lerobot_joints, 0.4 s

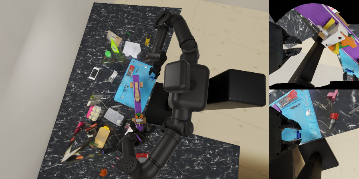R joints 116 -114 -73 -140 94 -58 39, 147 -189 28, 6 12 -99, -90 43 0, 47. L joints 57 125 5 -120 106 49 -27, 55 277 116, -65 -42 -63, -19 -71 67, 19. Camera 245 211 1259, 4 -19 -98, -98 -21 0
{"right_j1.pos": 116.0, "right_j2.pos": -114.5, "right_j3.pos": -72.7, "right_j4.pos": -140.1, "right_j5.pos": 94.3, "right_j6.pos": -58.3, "right_j7.pos": 38.6, "right_grip.pos": 43, "left_j1.pos": 57.0, "left_j2.pos": 125.1, "left_j3.pos": 5.4, "left_j4.pos": -119.5, "left_j5.pos": 106.0, "left_j6.pos": 49.3, "left_j7.pos": -27.1, "left_grip.pos": 18}

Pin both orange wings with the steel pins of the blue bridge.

{"right_j1.pos": 117.0, "right_j2.pos": -115.4, "right_j3.pos": -72.0, "right_j4.pos": -138.4, "right_j5.pos": 96.1, "right_j6.pos": -57.3, "right_j7.pos": 37.9, "right_grip.pos": 44, "left_j1.pos": 57.0, "left_j2.pos": 125.1, "left_j3.pos": 5.4, "left_j4.pos": -119.5, "left_j5.pos": 106.0, "left_j6.pos": 49.3, "left_j7.pos": -27.1, "left_grip.pos": 18}
